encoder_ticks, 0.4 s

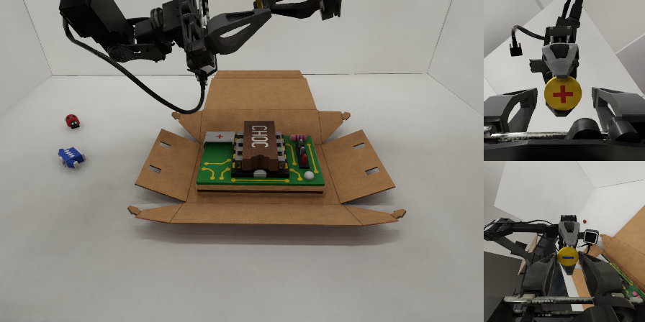R joints 12 8 30 84 67 -70, 336 -24 270, 4 95 -30, 57 -27 -78, 43. L joints -17 31 27 -110 97 4, 336 -10 263, -5 -96 28, -81 -12 -57, 67. Camera -110 -3 320, 80 2 -60, 2 -100 -1
2183,2137,2391,3006,2810,1253,43,1854,2398,2358,792,3154,2092,67

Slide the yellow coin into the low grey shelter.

2183,2137,2391,3007,2811,1253,24,1850,2390,2356,788,3152,2089,57
